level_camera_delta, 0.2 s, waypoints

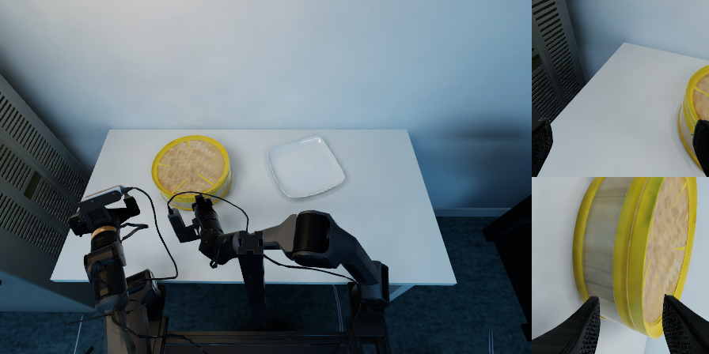R -201 813 437, -33 51 79, -20 -86 47, 43. L -424 691 382, -42 39 82, 90 6 44, 99. Camera 920, -1 83 55, 100 1 0

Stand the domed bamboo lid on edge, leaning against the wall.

R500498502501500500499 L500500500
